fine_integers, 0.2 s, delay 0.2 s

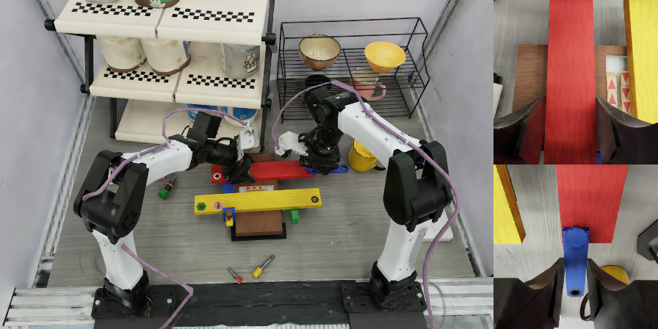R 325 -185 103, 0 19 -98, 100 3 0, 24. L 328 8 91, 4 -86 -50, -100 -5 0, 50. Camera -193 21 953, 53 0 -85, -2 -100 -1
32462,-18522,10264,-20858,-21565,-2010,2372,32798,762,9076,16306,-15488,9349,5001

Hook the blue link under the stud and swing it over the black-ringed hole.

32461,-17537,10359,-20777,-21509,-2078,0,32477,1066,7907,16701,-15403,9004,828
